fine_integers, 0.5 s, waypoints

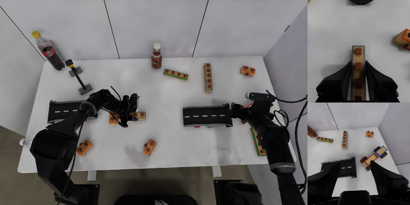R 296 -344 180, 72 -9 -69, -13 -99 -1, 79. L 330 92 25, 1 -51 -86, -100 1 -1, 31. Camera 2 13 852, 43 -1 -90, -2 -100 0
29631,-34368,17971,28423,-1955,12164,7862,32978,9165,2538,19141,-19373,5348,3133

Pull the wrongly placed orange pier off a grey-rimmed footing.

29619,-34428,17946,28401,-1969,12185,7910,33043,8968,2177,19003,-19285,5429,2245
